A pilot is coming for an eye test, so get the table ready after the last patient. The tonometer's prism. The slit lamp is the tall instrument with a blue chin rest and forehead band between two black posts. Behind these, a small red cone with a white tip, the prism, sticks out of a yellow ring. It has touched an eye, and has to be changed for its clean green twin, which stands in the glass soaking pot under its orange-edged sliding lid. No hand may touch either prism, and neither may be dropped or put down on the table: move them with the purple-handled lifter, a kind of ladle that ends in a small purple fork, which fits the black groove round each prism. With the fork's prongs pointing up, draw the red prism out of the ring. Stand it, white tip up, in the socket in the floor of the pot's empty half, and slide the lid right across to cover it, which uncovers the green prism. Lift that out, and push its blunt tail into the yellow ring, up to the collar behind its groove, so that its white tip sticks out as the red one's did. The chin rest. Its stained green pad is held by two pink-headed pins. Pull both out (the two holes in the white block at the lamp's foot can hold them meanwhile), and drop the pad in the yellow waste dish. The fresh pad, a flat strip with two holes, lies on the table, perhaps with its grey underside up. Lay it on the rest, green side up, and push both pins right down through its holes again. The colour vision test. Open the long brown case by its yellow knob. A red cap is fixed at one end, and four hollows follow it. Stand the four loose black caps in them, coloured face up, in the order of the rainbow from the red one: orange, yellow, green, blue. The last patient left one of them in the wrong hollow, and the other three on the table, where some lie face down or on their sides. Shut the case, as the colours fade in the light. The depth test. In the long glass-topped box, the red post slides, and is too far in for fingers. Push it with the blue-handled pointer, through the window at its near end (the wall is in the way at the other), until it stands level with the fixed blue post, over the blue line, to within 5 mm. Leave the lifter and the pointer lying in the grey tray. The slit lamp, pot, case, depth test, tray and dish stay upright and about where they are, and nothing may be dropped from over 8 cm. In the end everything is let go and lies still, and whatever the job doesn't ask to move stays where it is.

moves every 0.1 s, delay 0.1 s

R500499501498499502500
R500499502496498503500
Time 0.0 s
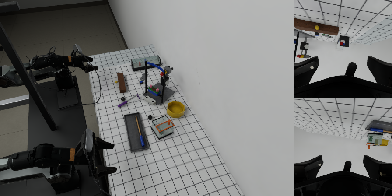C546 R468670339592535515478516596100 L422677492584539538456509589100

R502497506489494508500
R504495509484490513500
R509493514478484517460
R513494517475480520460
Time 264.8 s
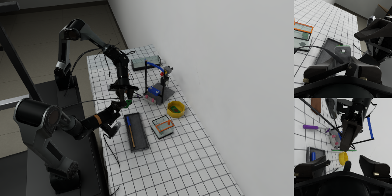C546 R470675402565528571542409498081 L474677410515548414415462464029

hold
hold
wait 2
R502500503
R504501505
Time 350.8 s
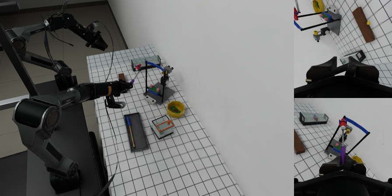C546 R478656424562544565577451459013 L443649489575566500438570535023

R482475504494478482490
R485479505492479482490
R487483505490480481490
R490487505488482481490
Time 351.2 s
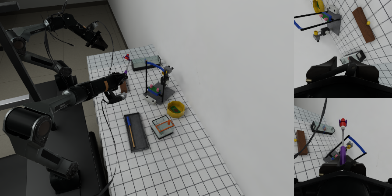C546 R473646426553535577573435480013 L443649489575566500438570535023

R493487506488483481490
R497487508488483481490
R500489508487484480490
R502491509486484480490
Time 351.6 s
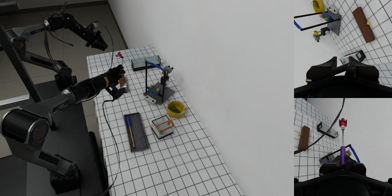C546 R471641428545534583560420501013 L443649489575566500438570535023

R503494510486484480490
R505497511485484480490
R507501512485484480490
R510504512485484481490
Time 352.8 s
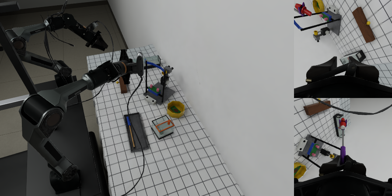C546 R483637435529551581490417555013 L443649489575566500438570535023

R535526484476491485490
R536525479475492486490
R537525476475493487490
R538523471474495488490
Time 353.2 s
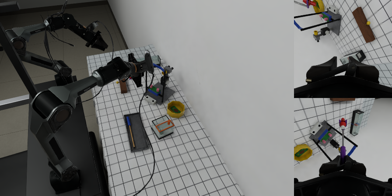C546 R494643430532564570471436572013 L443649489575566500438570535023

R539522467473495489490
R538520461473496489490
R538518458473497490490
R535514455473498491490
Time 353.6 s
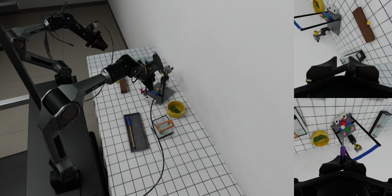C546 R506647420539576553460463584013 L443649489575566500438570535023

R533511454473499492490
R527510458477499493490
R522510462480499495490
R515516474486500498490
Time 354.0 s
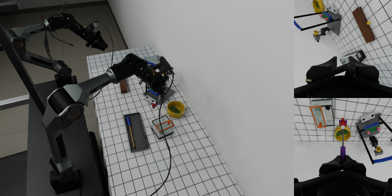C546 R516648406547582533456490589013 L443649489575566500438570535023

R510521484491500499490
R505525492495500501490
R503529496497500502490
R502525497
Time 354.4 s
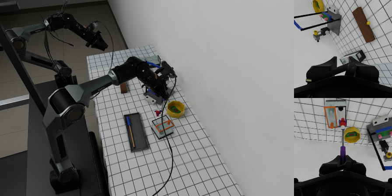C546 R519651402549583526455499589013 L443649489575566500438570535023

R503521498
R503516498
R503513498
R502512497
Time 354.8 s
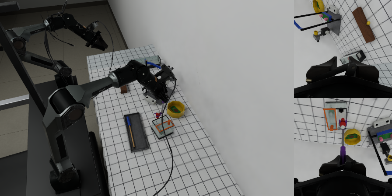C546 R519654402549583526455499589013 L443649489575566500438570535023

R502512497
R501510498
R501506499
hold
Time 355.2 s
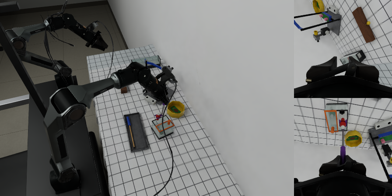C546 R519657401548584525455499589013 L443649489575566500438570535023

hold
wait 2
R498501500500499499490
R497502501501499497490
R496504500502498495490
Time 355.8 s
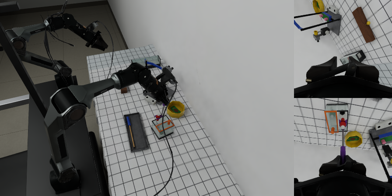C546 R519658401548584525455499589013 L443649489575566500438570535023

R495502499503498493490
R496501500503498493490
R497501501503498494490
R498503502502499496490
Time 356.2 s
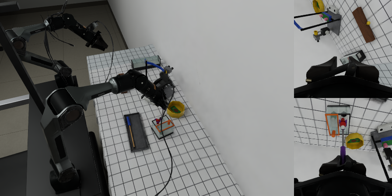C546 R518662399551582526454501589013 L443649489575566500438570535023

R498504502502499497490
R499505502
R499506502
R499506502
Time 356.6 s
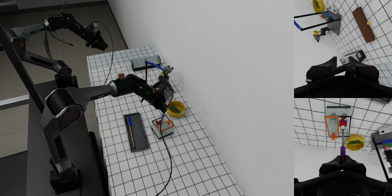C546 R518666399553580527453501588013 L443649489575566500438570535023

R499507503
R499508503
R499509502
R499508502
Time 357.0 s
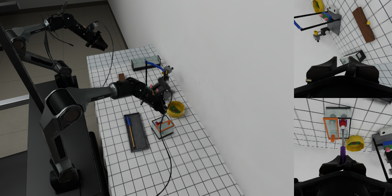C546 R518669399554579528453500588013 L443649489575566500438570535023

R499507502
R499504503
R499501503
R499500503
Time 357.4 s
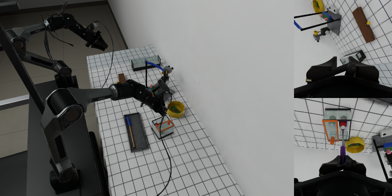C546 R518671399554579528453500588013 L443649489575566500438570535023

R499500502
R499500502
R499500502
hold
R499500501
R498500502
R498501502
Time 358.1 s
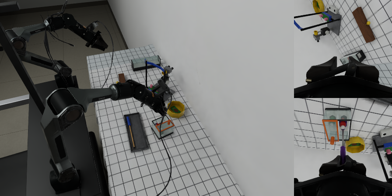C546 R518671400554579528453500588013 L443649489575566500438570535023

R498501502
hold
hold
hold
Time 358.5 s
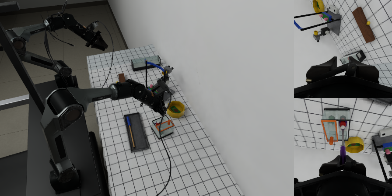C546 R518671400554579528453500588013 L443649489575566500438570535023

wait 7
R500501500
hold
R500502500
R501503500
R501504500
R500504499
